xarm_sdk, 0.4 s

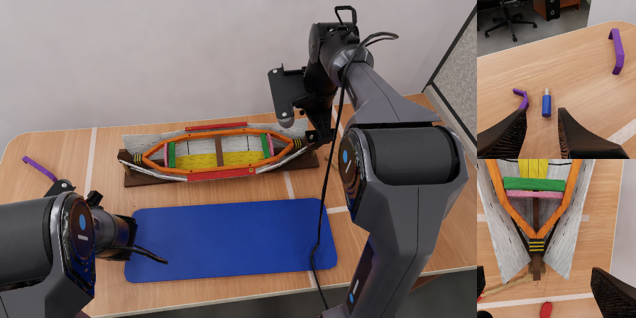R 396 -191 117, 12 -1 -99, 99 -1 12, 99. L 256 328 44, 37 74 -56, 89 -45 -1, 28. Camera -31 6 646, 56 -7 -83, -12 -99 0
right.set_servo_cartesian([395.7, -190.8, 117.1, 172.9, 0.3, 89.7])
right.set_gripper_position(840)
left.set_servo_cartesian([256.5, 328.5, 43.9, -178.7, -55.9, 62.0])
left.set_gripper_position(241)

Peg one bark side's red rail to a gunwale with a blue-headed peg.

right.set_servo_cartesian([395.8, -190.6, 117.1, 172.9, 0.3, 89.7])
right.set_gripper_position(850)
left.set_servo_cartesian([261.8, 338.3, 35.4, -179.5, -56.2, 63.2])
left.set_gripper_position(152)
